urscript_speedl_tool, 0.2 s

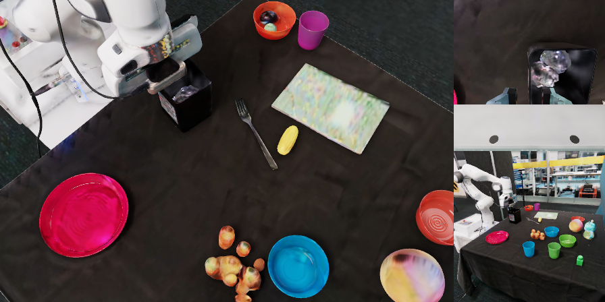R -137 605 478, 1 100 4, 78 -3 62, 31. Camera 775, 0 89 46, 100 0 0

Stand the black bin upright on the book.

speedl(in_tool([-0.005, -0.001, 0.001, -0.01, -0.01, -0.02]), a=5)
rq_move(158)
